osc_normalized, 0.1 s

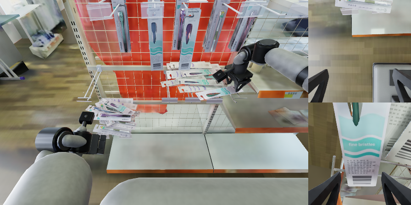R 616 -309 839, 3 -15 -99, 96 28 -1, 56. L 360 309 755, 44 8 -89, 0 -100 -9, 89. Base. Camera 64 59 1297, 70 0 -72, 0 -100 0

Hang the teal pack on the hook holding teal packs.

[0.005, -0.004, -0.008, 0.000, -0.001, 0.017, -0.34, 0.000, 0.000, 0.000, 0.000, 0.000, 0.000, -0.98, 0.000, 0.000, 0.000]
